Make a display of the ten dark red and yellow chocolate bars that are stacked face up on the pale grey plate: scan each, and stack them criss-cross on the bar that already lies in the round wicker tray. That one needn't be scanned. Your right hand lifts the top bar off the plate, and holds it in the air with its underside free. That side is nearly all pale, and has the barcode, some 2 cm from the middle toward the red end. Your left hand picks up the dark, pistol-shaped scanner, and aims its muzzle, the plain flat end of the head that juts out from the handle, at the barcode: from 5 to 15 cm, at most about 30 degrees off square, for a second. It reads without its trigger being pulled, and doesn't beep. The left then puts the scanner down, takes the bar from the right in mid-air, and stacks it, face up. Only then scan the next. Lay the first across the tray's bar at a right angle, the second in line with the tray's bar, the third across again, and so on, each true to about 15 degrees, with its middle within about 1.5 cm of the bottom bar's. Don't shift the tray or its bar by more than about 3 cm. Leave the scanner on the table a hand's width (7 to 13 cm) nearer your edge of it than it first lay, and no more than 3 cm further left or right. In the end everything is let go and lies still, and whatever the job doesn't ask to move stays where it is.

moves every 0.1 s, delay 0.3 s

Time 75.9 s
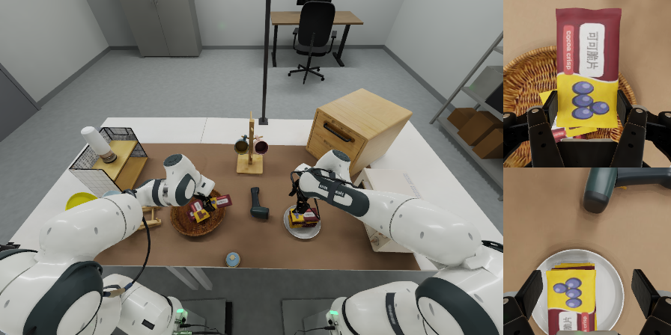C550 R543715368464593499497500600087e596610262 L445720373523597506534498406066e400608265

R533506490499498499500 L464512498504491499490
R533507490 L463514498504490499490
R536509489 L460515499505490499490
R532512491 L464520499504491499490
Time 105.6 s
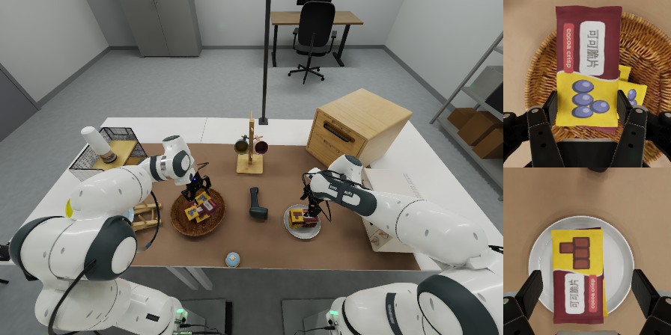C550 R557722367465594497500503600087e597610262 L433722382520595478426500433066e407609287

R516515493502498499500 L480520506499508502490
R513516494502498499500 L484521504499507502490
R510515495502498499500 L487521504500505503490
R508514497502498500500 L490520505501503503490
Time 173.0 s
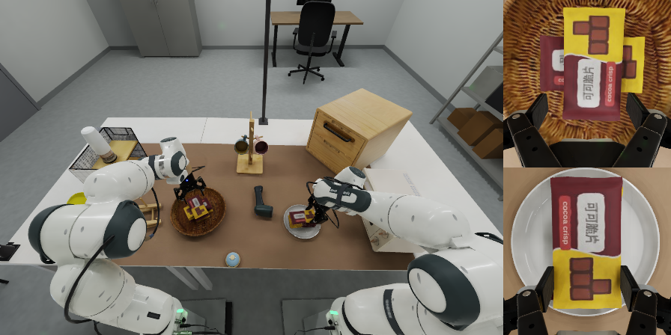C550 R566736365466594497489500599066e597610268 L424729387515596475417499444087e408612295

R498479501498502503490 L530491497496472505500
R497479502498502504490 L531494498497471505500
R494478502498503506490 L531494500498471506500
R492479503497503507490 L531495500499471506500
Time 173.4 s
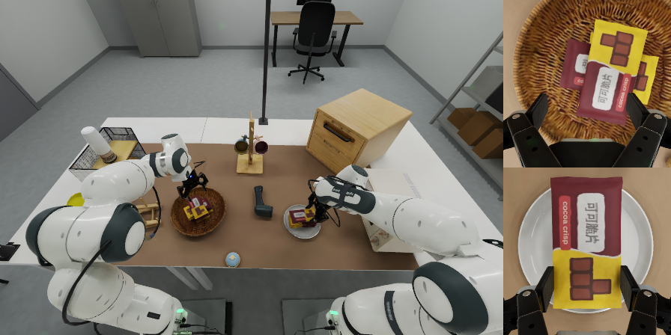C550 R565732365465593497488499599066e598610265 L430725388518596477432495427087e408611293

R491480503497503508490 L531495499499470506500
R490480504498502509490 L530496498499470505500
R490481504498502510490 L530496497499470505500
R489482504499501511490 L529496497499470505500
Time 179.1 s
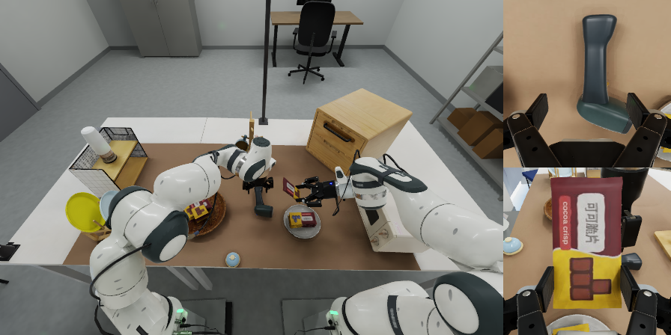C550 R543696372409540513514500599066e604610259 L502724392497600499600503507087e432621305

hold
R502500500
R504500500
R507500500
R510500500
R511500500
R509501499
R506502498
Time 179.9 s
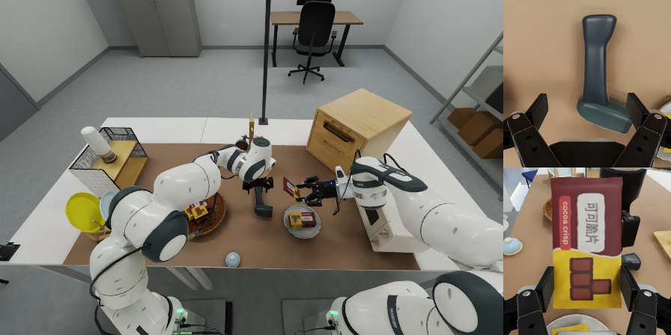C550 R544695372409539513514500599066e604610259 L503724392497600499600503506087e432621305

R504502497
R503503497
R503502498
R502501498
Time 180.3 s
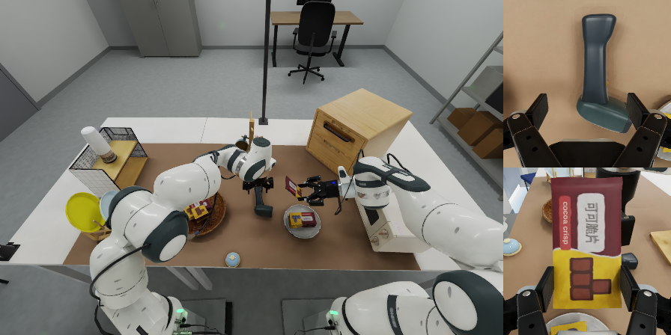C550 R545695372409539514515500599066e604610259 L503724392497600499600503506087e432621305

hold
hold
hold
hold
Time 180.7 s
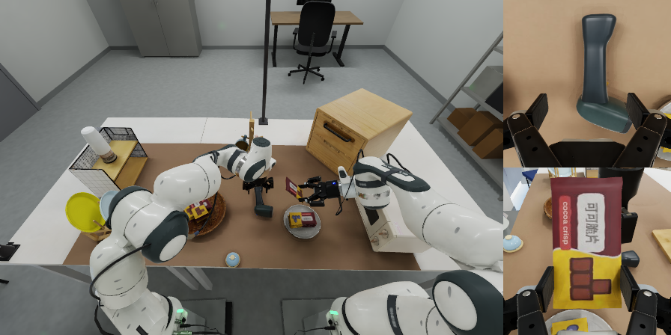C550 R546696372409540513514500599066e604610259 L503724392497600499600503506087e432621305

L502507501500500499486
L505514501500500499486
L507529501500500499487
L510541502
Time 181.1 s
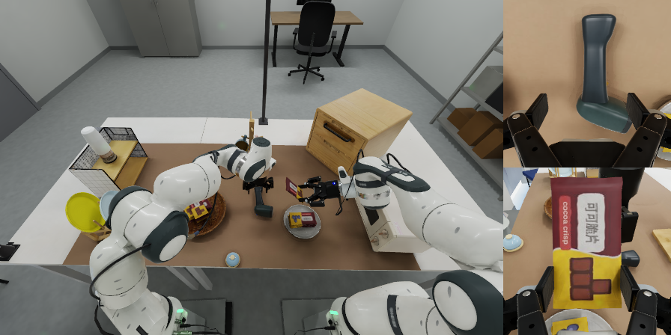C550 R546696372409540512514500599066e604610259 L503725392497600499600503506080e432621305

L510546504
L509551505
L507553505
L505544505
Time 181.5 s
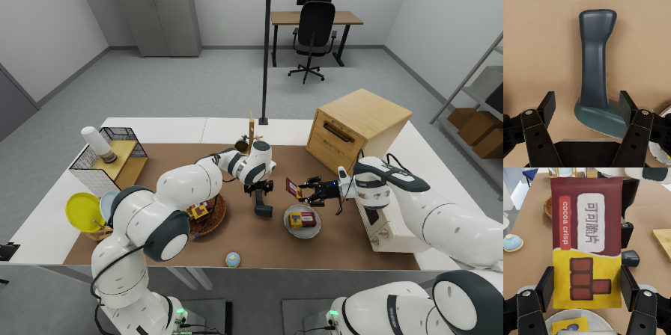C550 R546696372409540512514500599066e604610259 L504732391498600499600502506074e433623306

L504530504500499500460
L504516505501499501460
L504506505501499500460
L505503505501499500460
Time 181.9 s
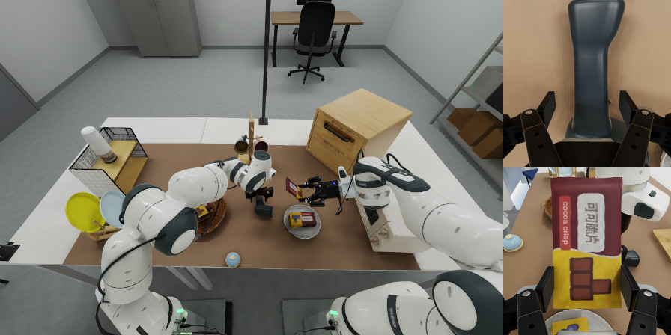C550 R546696372409540512514500599066e604610259 L504745391498600498600502505073e436626310

L504503505501499500460
L504503505501499500460
L504503505501499500460
L504503504
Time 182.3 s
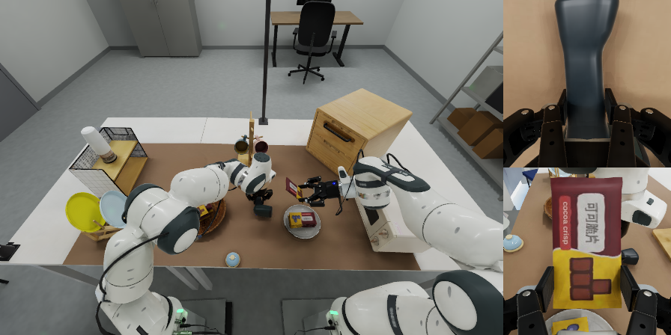C550 R546696372409540512514500599066e604610259 L504746391498600498600502505043e436627311

L503503504
L503503503
L502503501
L502491500499499499490
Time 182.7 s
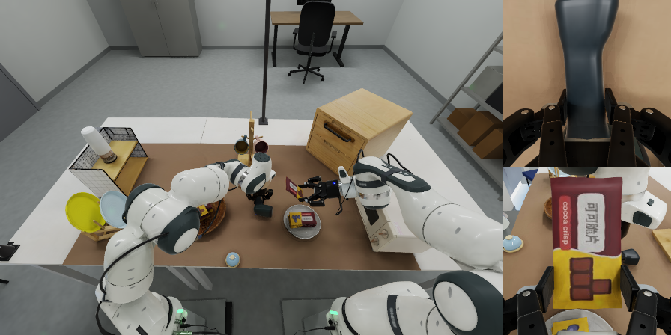C550 R546695372409540513514500599066e604610259 L505746392498600499600502505043e437627311

L502480499498500497490
L503468499497500491490
L504458498494500485490
L503451495492501479490
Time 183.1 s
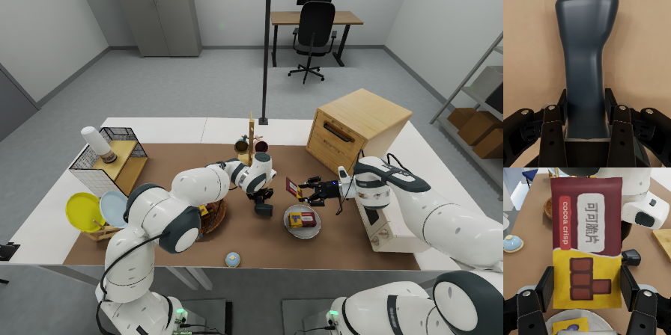C550 R546695372409540513514500599066e604610259 L506745393499600500600501506043e436627311

L500447495492502476490
L500447492492503474490
L500448489492503474490
L500451485492504475490
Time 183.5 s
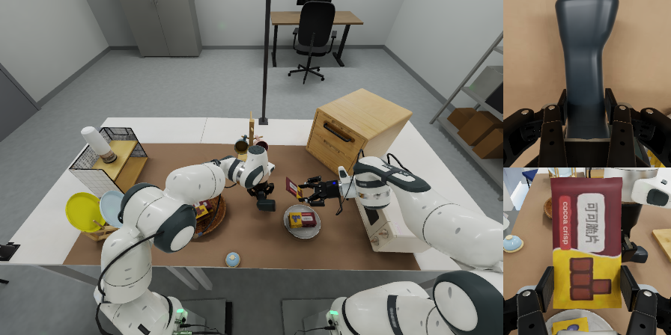C550 R546695372409540513514500599066e604610259 L509736395515599495598485509043e433625311

L500453484492504476490
L500461483493504480490
L500468483495504485490
L499477483497504490490
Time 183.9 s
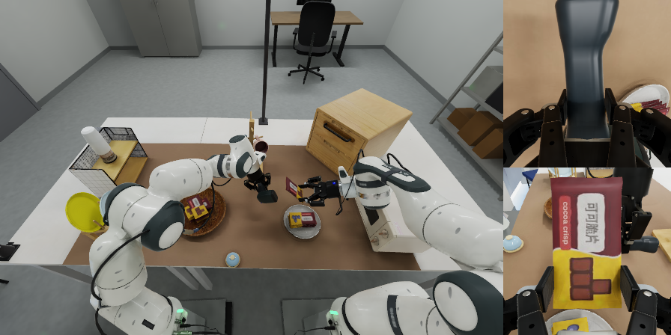C550 R546695372409540513514500599066e604610259 L510723397541590488591460512043e426622310

L500483483498504493490
L499486483498504495490
L498487484498504496490
L497487485498503496490
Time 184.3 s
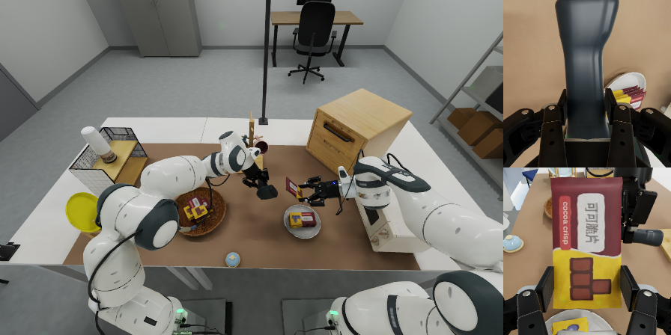C550 R546695372409540513514500599066e604610259 L511719397547587486588454512043e424621309

L497487485499503496490
L497488488499503497490
L497492490
L498496494
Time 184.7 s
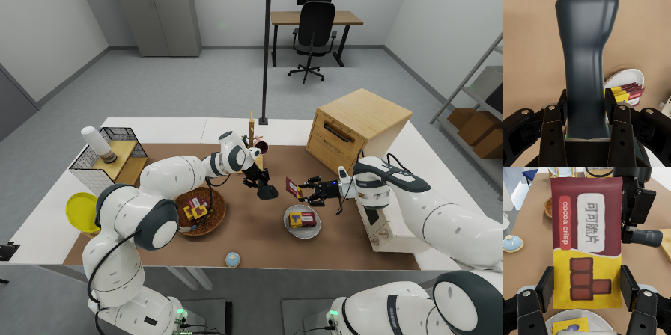C550 R546695372409540513514500599066e604610259 L511717395549585483587452511043e423620308

L499499498
hold
L501502502
L501502502
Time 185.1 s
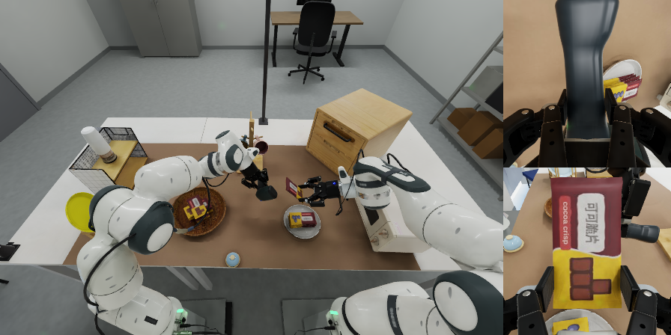C550 R546695372409540512514500599066e604610259 L510715392550585482587451510043e422619306

L502501503
L502501503
L502501503
L502501503
L502501503
L502501503
L502501503
L502501503
L502500503
L501500502
hold
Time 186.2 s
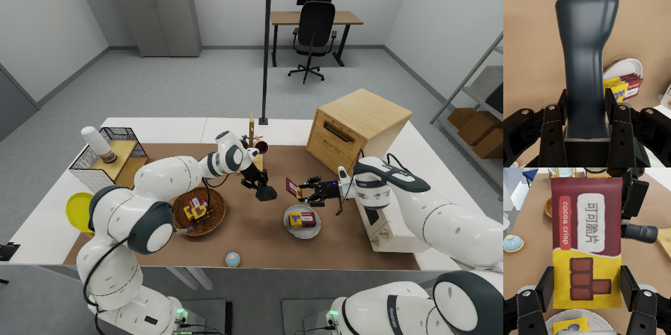C550 R546695372409540512514500599066e604610259 L510716392550585482587451510043e422619306

hold
hold
hold
L500499497501501500490
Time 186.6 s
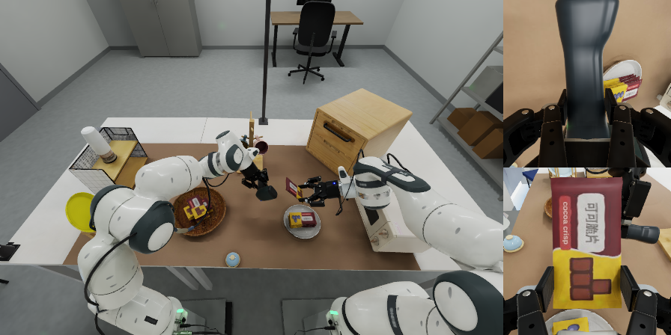C550 R546695372409540512514500599066e604610259 L510716393550585482587451510043e422619307

L500497494502502499490
L500497493503503499490
L499497494503502499490
L497497495
L496497496
L496497496
L496497496
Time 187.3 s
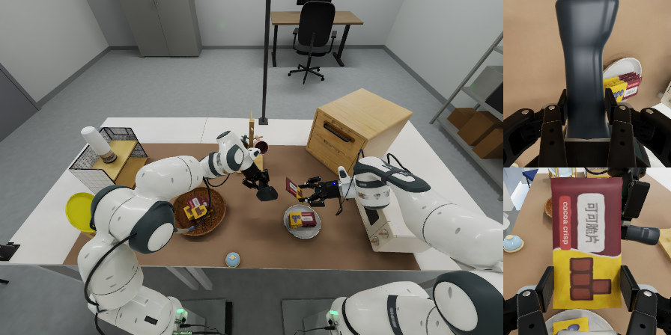C550 R546695372409540512514500599066e604610259 L511715392550585482586450508043e422619307

L496498496
L496499497
L496500498
L498501499
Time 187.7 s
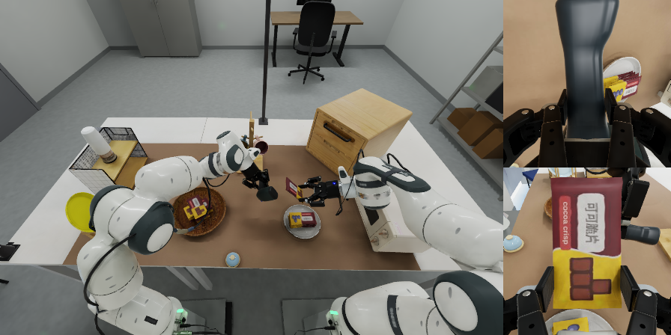C550 R546695372409540513514500599066e604610259 L511715392551584482586450507043e422618306

hold
hold
hold
L501500502
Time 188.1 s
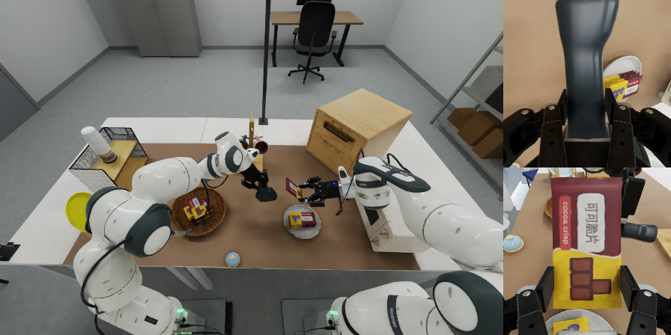C550 R546695372409540513514500599066e604610259 L510715391551585484586450507043e422618305

L501500502
L501500502
L501500502
L501500502
L501500502
L501500502
L501500502
L501500502
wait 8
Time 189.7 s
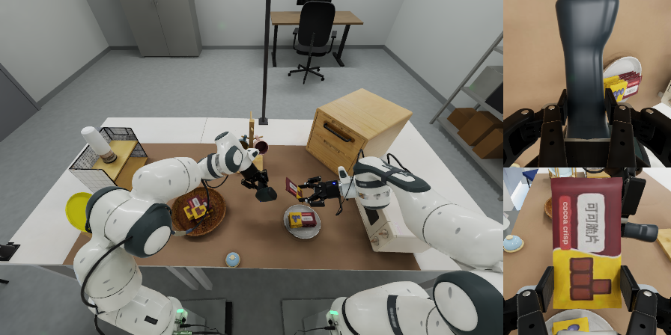C550 R546695372409540512514500599066e604610259 L510715391551585484586450507043e422618305

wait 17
L499504499500500503490
L498508499501500505490
L495519500502500512490
L494529501504499518490
L493539503505498523490
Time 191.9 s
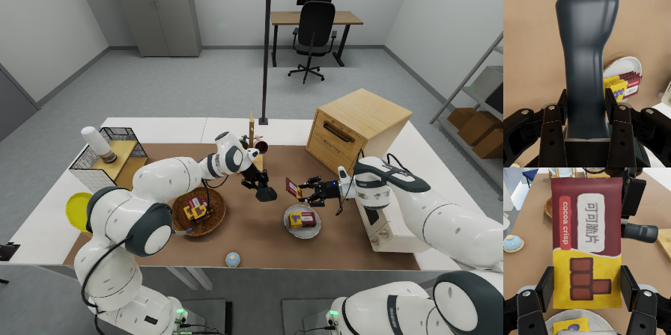C550 R546695372409540512514500599066e604610259 L510715391550585483586450506044e422618305

L495543506507498525490
L496545509508497525490
L497545511508497525490
L498544512508497522490
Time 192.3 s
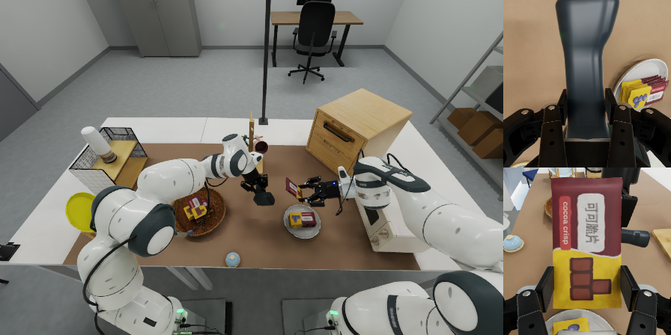C550 R546695372409540512514500599066e604610259 L506724390532594485595468503044e425619306

L499542512508498519490
L501539511506498513490
L502536511505498508490
L504525511505498504523
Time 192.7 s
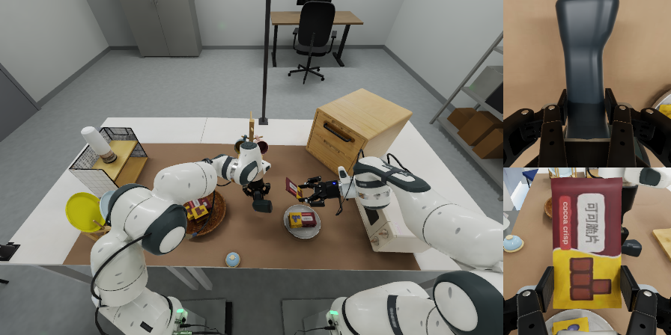C550 R546695372409540513514500599066e604610259 L504737390508599491600492501044e431623309

L504515511504498502523
L504506509504498501523
L504503508504498501517
L504503506504498501500
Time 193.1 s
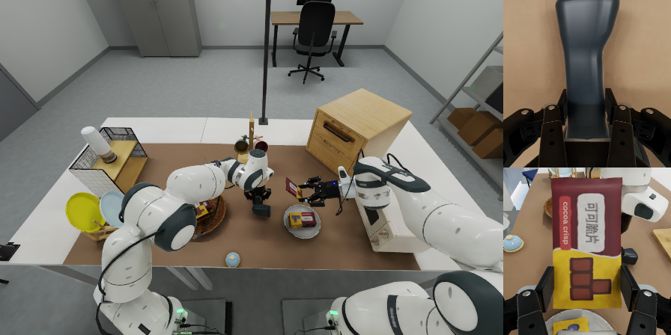C550 R546695372409540513514500599066e604610259 L503745391502600492600499502049e434627312

L504504505504499501500
L504504504503499500500
L503504502
L501504501
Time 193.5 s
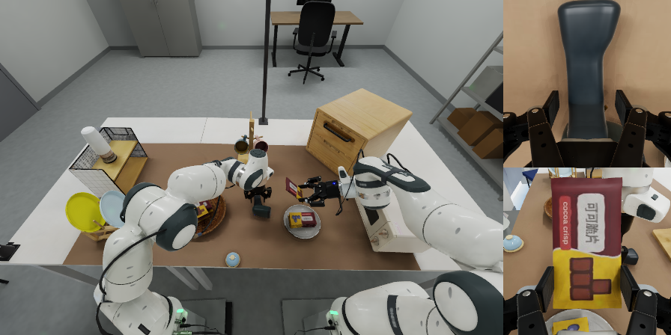C550 R546695372409540513514500599066e604610259 L504745392501600494600499502066e435627313

L499502501
hold
hold
R499501500500499498490 L499491499500500500522
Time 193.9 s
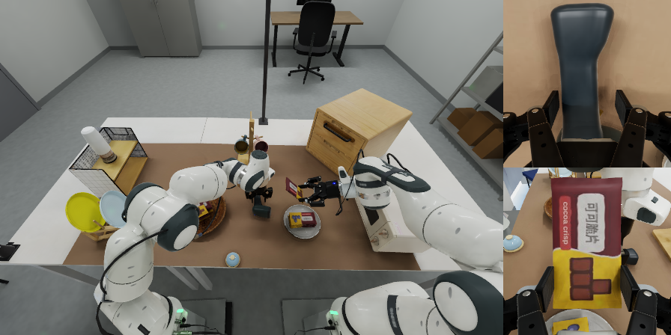C550 R546695372409540513514500599066e604610259 L505746393501600496600499503066e435627313

R499502500500499496490 L500483499500500500522
R498503500499498492490 L498468498500501500520
R497504499499498489490 L497455496500502500508
R497503500498498489490 L494451494499503501500
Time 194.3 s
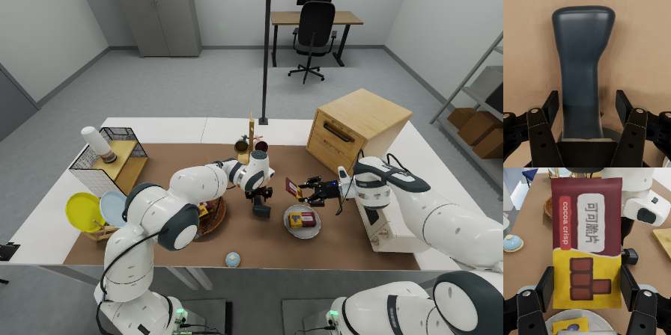C550 R546696372410541513514500599066e604610258 L505745393502600496600498503080e435627312

R496502500498498487490 L487448489499508501500
R496503501498497486490 L481449485499513500500
R496502502498498488490 L480459484499514500500
R496503503497498487490 L472463480499518499500
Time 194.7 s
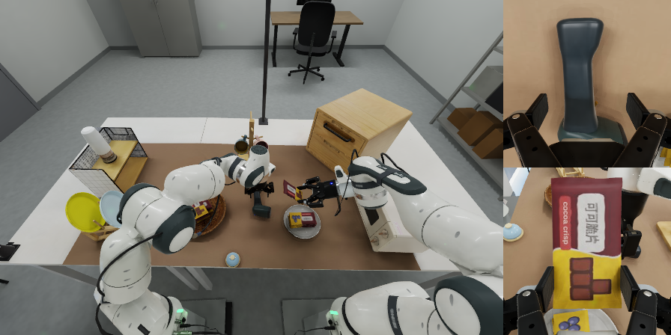C550 R545698370414550510511498599066e603611257 L505734394503600499600498502087e433624309

R496504503497498485490 L467465475499522498500
R497503503497498487490 L470472475499520498500
R496503503497498487490 L469468472499522498500
R496504503497498486490 L470466469499524497500
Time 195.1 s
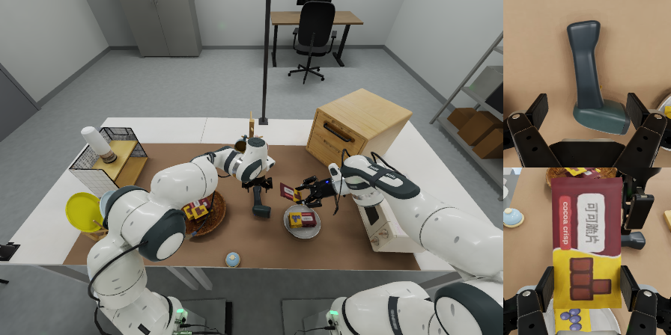C550 R544699370422563507507497600066e602611256 L499722393503600502599497485087e428618302

R498504503497499488490 L475471471498520497500
R497504503498499487490 L473469470498521497500
R497505503498499486490 L471467469499523497500
R498505504497499488490 L475473471498520497500
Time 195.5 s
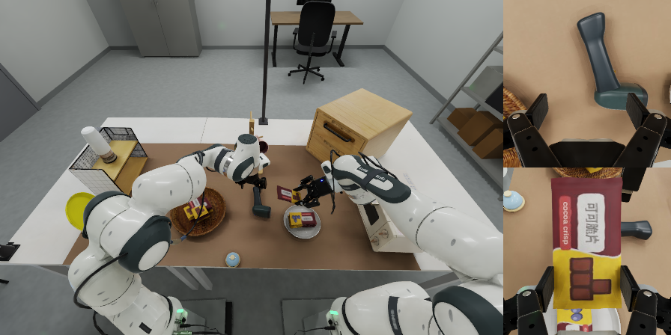C550 R542700369430571504504498600066e601611256 L493714391504600503595497469087e423614296

R497505504497499486490 L477474471499522496500
R497506505497499484490 L480475470499525496500
R496508505497499482490 L487481471500529496500
R493509506497498482490 L493486472500530496500
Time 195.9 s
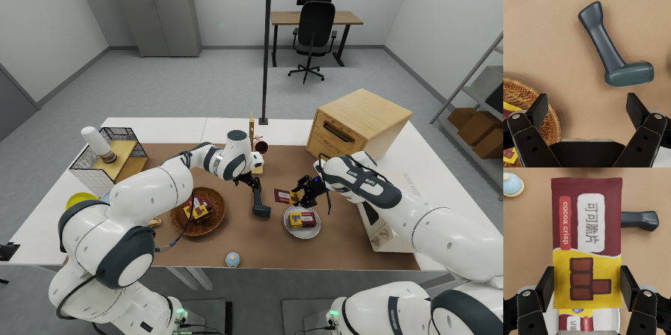C550 R541702368439579502501498600066e600611255 L487706387507600505587496452087e418611288

R486510508497499485490 L499491473500531496500
R479511509497500488490 L502495474500531495500
R468512511497501492490 L505496475501531495500
R460512511497501495490 L507497476501531495500
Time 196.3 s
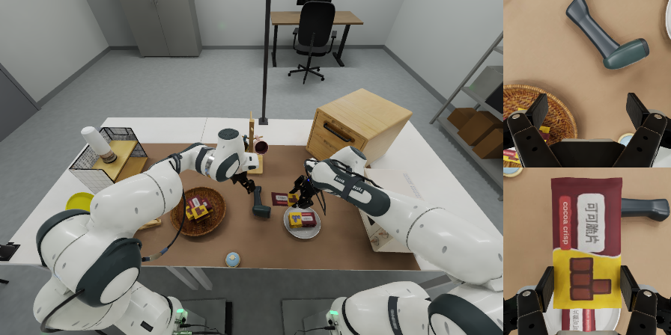C550 R539703367453588500497498600066e598610256 L485701383511599505571496430087e414609282

R454512511497501497490 L509496478502531494500
R451512511497501498490 L509496479502531494500
R450511511497502499490 L509496480503531494500
R450511511497502499490 L508496480503530494500
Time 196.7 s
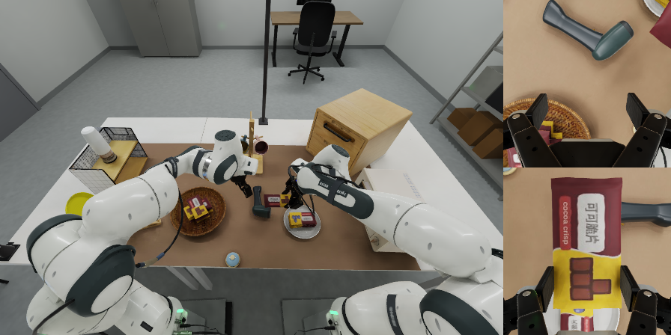C550 R528705368458591500496499600066e595610261 L486701378514599503548496412087e413608279

R464509511497502499490 L506496483502522495500
R468509510497502499490 L506499484501520495500
R472508510497502499490 L506502484501520495500
R478507509497502499490 L506503486501516495500
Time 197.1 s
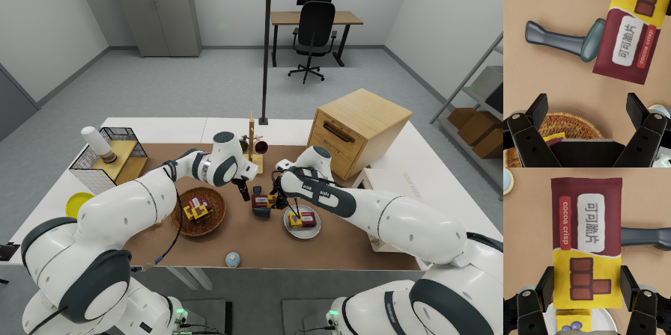C550 R515707368458591500496499600066e592610267 L489700375518598502523498403087e412608277

R483506508497502499490 L506509488500512496500
R489506508497502499490 L505513489500508497500
R492505508 L506515490499506497500
R494505508 L505513491499505497500
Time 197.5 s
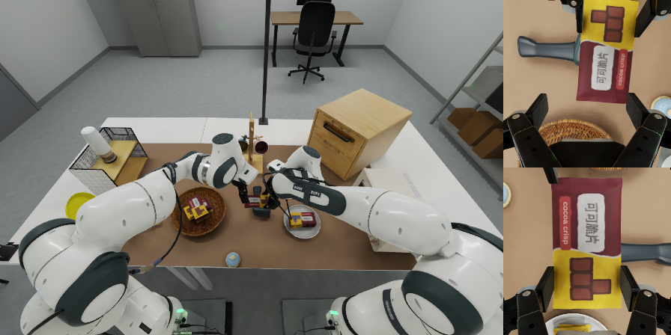C550 R508708369458591499496499600066e590610271 L490701374520598501509499400087e411608276

R495505507 L506512493499504497500
R496505507 L506511494499504497500
R496505506 L506511494498503497500
R496504506 L506512494498503497500
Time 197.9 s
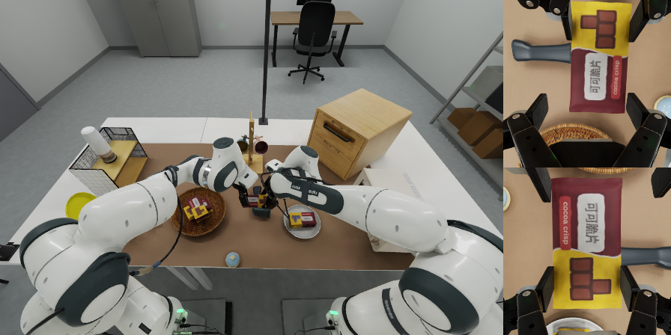C550 R508708370458591499497500600066e590610272 L490705373520598501506500400087e412608276

R496504505 L506512494498503497500
R497503504 L506511494499503497500
R499502502 L506508494499503497500
L505505494499503498500
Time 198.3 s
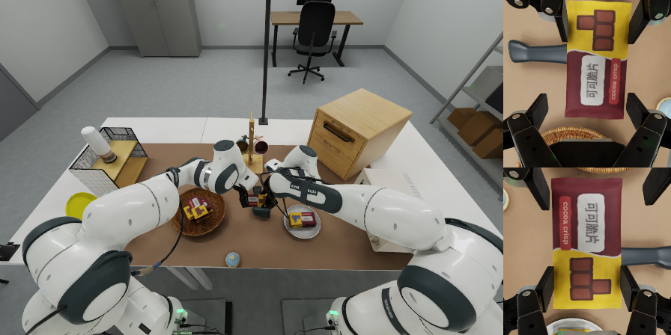C550 R507709371459591498498501600066e589610273 L491707373520598501506499400087e412608277

L505503494498503498500
R502498499 L504502494498503498500
R502498498 L504502494498503498500
R502499498 L504502494499503498500
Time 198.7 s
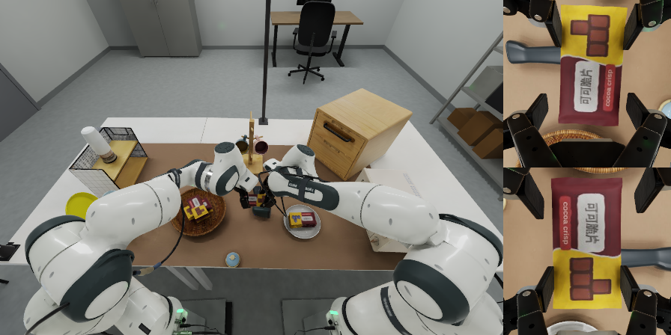C550 R506710372459591498498502600066e589611275 L491709373521598501506500400087e412608278

R502499498 L504501495499503498500
R502499498 L503501496
R502499498 L501500497
R502499498
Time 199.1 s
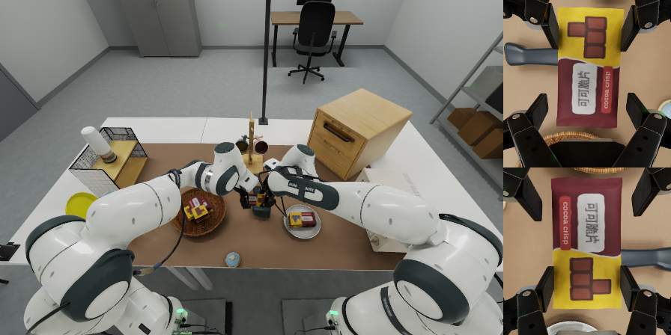C550 R506710372459591498498502600066e589611276 L492709372522598500505499400087e412608278

R502499498
R502499498
R502499498
R502500498
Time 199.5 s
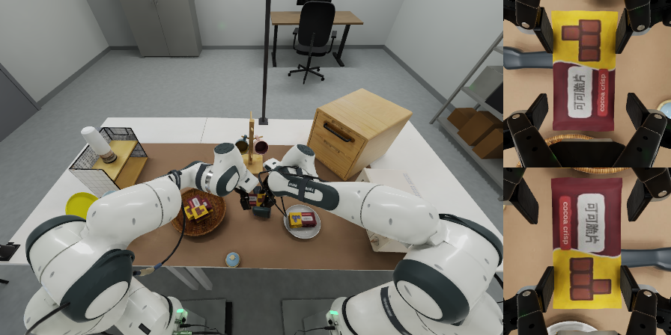C550 R506709372459591498498502600066e589611275 L493709371523597499503498400087e413608278

R502500499
hold
hold
hold
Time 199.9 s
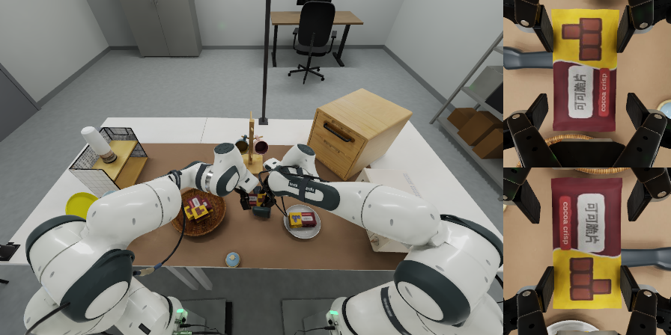C550 R506709371459591498498502600066e589611275 L492709371523597499503498400087e412608278

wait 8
L500501500500500500460
L500501500500500500460
L500500500500500500460
L501500501500500500460
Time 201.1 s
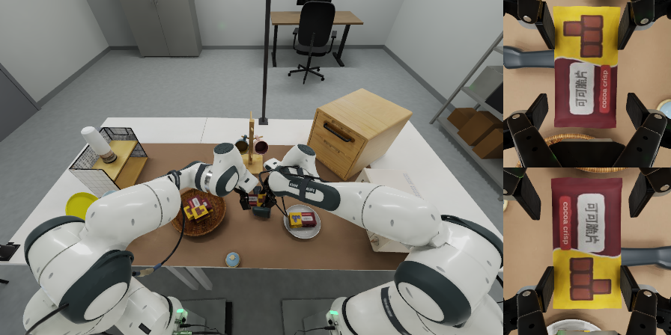C550 R507709371459591497498502600066e589611275 L492709371523597499503498400078e412608277

L501500500499500500460
L501500500499500500460
L501500500499500500460
hold
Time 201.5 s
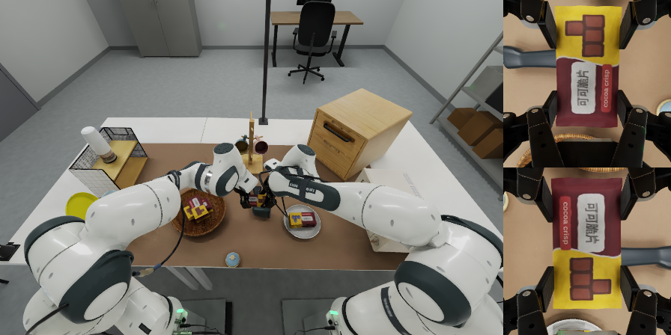C550 R507709371459591497498502600066e589611275 L492709371523597499503499400066e412608277

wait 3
R499500501501500500522
R499500501501500500522
R499500501501500500522
R499500500501499500515
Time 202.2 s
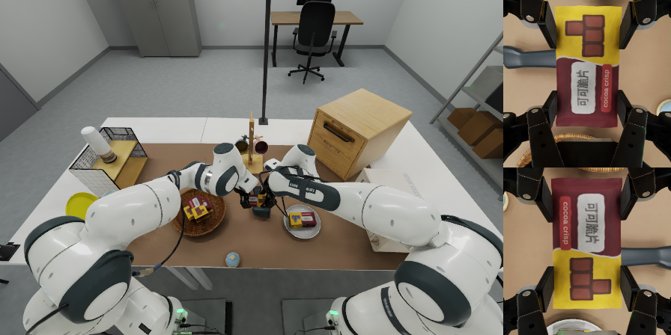C550 R507709371459591497498502600066e589611275 L492709371523597499503499400066e412608277

hold
R500502499 L501500502
R500502499 L500500502
R501502499
